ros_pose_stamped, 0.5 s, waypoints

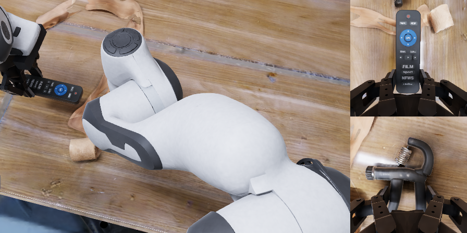R 538 171 25, -2 -3 -100, 23 -97 2, 59. L 537 408 123, -2 -17 -98, -100 1 2, 39. Camera 117 -14 1043, 41 10 -91, 23 -97 0
right_pose: {position: {x: 0.5378, y: 0.1707, z: 0.0248}, orientation: {x: 0.993, y: 0.118, z: -0.010, w: 0.013}}
right_gripper: {position: 0.0590}
left_pose: {position: {x: 0.5374, y: 0.4078, z: 0.1227}, orientation: {x: 0.702, y: -0.706, z: 0.053, w: 0.069}}
left_gripper: {position: 0.0386}

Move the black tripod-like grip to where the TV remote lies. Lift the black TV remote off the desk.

right_pose: {position: {x: 0.5451, y: 0.1774, z: 0.0173}, orientation: {x: 0.992, y: 0.130, z: -0.004, w: 0.000}}
right_gripper: {position: 0.0188}
left_pose: {position: {x: 0.5412, y: 0.4078, z: 0.1252}, orientation: {x: 0.705, y: -0.703, z: 0.060, w: 0.062}}
left_gripper: {position: 0.0002}
